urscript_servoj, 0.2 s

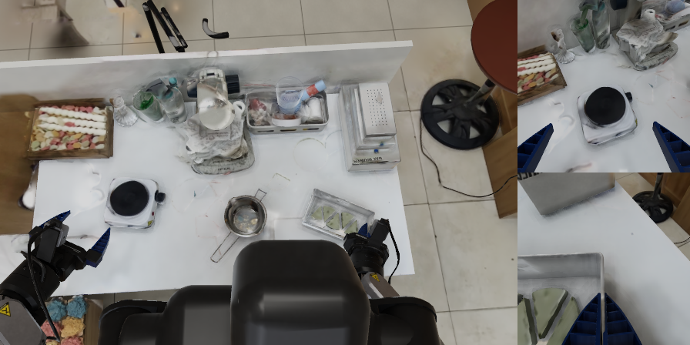R joints 24 -35 30 -120 37 52 -9, 275 -307 29, 70 -26 -66, -39 -92 -6, 2. L joints 31 23 56 -124 -88 -77 -35, 249 414 244, 77 -31 -56, -39 -92 -2, 102. Camera 56 23 1235, 31 -2 -95, -1 -100 1
servoj([0.4156, -0.6160, 0.5302, -2.0946, 0.6389, 0.9124, -0.1602]) # right
rq_move(250) # right
servoj([0.5328, 0.4017, 0.9806, -2.1681, -1.5299, -1.3493, -0.6079]) # left
rq_move(0) # left

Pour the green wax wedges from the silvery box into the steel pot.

servoj([0.4429, -0.6685, 0.5127, -2.2503, 0.5725, 1.0015, -0.2206]) # right
rq_move(255) # right
